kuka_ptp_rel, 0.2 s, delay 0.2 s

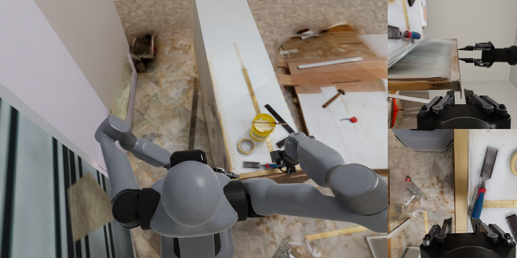R joints -46 -61 -16 138 28 -1 -44, 160 -453 198, 1 -17 -98, 100 6 0, 36. L joints 158 70 -73 -116 -150 -5 38, 149 -219 186, -25 -97 0, 0 0 100, 19. Camera -124 -4 1242, 46 -3 -89, -9 -100 -2

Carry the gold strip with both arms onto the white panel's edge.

R: PTP_REL {A1 1.45, A2 -1.67, A3 0.40, A4 -0.22, A5 0.99, A6 1.76, A7 -1.44}
R: GRIP(59.7)
L: PTP_REL {A1 -0.67, A2 -1.62, A3 1.18, A4 -0.33, A5 1.06, A6 0.87, A7 1.04}
L: GRIP(59.9)
